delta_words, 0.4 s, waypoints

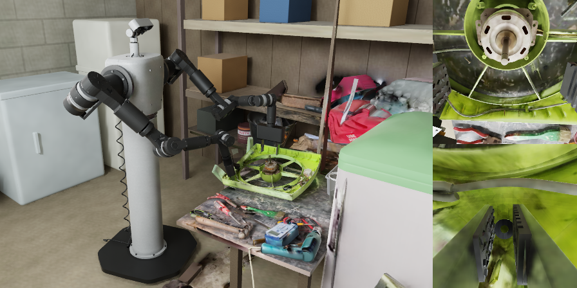R 86 890 1912, 24 94 25, 14 22 -97, 13. L 285 746 1935, 1 100 1, 84 0 -54, 80. Camera 936, 0 34 94, 100 0 0

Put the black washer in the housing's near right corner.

R down 10 away 3 tipaway 0 open 13 L away 1 tipaway 0
